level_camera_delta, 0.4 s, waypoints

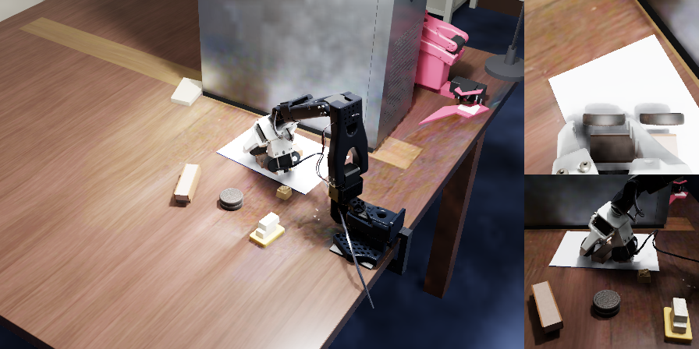R 5 805 1122, -21 85 49, 89 -3 45, 48. Camera 833, 0 62 79, 100 0 0

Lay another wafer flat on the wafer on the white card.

R497479494499500499501
